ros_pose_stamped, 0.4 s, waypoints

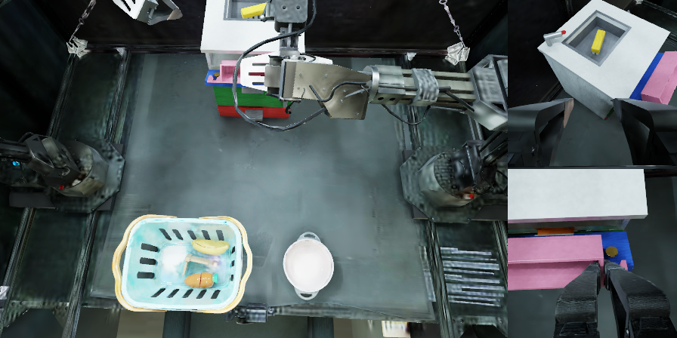R 137 -36 280, 66 -1 -75, -1 -100 0, 3. L 226 175 359, 41 -58 -70, -82 -58 1, 42. Camera -244 3 777, 34 2 -94, 3 -100 -1
right_pose: {position: {x: 0.1368, y: -0.0358, z: 0.2796}, orientation: {x: 0.936, y: -0.005, z: 0.351, w: 0.003}}
right_gripper: {position: 0.0027}
left_pose: {position: {x: 0.2261, y: 0.1753, z: 0.3594}, orientation: {x: 0.820, y: -0.424, z: 0.340, w: 0.179}}
left_gripper: {position: 0.0417}

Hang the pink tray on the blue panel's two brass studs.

right_pose: {position: {x: 0.1373, y: -0.0361, z: 0.2692}, orientation: {x: 0.936, y: -0.005, z: 0.351, w: 0.002}}
right_gripper: {position: 0.0000}
left_pose: {position: {x: 0.2261, y: 0.1754, z: 0.3592}, orientation: {x: 0.820, y: -0.424, z: 0.340, w: 0.180}}
left_gripper: {position: 0.0408}
